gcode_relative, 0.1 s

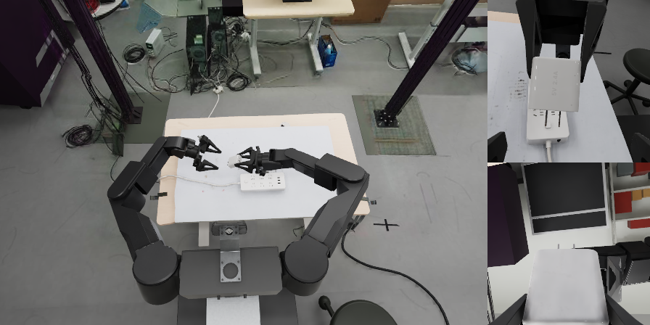R 480 -33 224, 15 96 -25, -97 18 13, 48. L 481 54 235, -19 -90 -38, -98 14 16, 84. Camera -133 -23 1326, 48 -3 -88, -5 -100 1

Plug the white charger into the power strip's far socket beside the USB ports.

T1 G91 G1 X2.9 Y-13.3 Z-3.1 A-2.1 B1.9 C-3.4 S3.3
T2 G91 G1 X-0.4 Y5.4 Z-0.3 A0.0 B0.0 C0.0 S84.9
